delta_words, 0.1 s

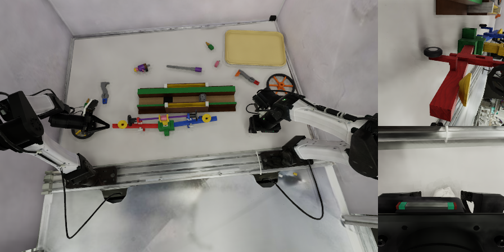R 280 846 303, -11 99 0, -99 -10 -6, 65. L -355 811 313, 86 50 5, 50 -86 3, 0. Camera 885, -1 93 36, 100 2 0

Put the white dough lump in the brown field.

R left 7 down 8 away 3 tipleft 2 open 1 L right 0 tipaway 0
